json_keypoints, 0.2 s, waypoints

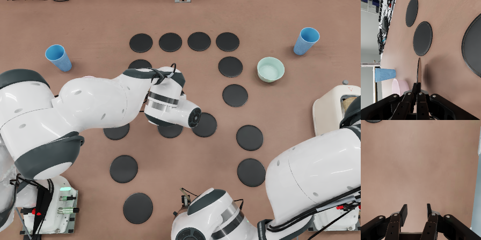R -73 10 82, 19 1 -98, -98 -5 -19, 42. L 403 195 75, 56 61 -56, -28 -50 -82, 4. Camera -90 17 1032, 36 1 -93, -1 -100 -2
{"right": {"points": [-95.3, 8.8, 199.7, -42.5, 11.5, 87.6, -102.9, 8.5, 76.0]}, "left": {"points": [335.7, 121.7, 142.9, 399.1, 188.9, 65.3, 406.0, 200.9, 85.0]}}

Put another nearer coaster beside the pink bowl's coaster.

{"right": {"points": [-95.0, 11.3, 199.5, -45.3, 13.5, 86.7, -100.6, 11.8, 76.4]}, "left": {"points": [334.2, 121.3, 140.1, 398.0, 189.2, 63.7, 403.8, 199.5, 80.5]}}
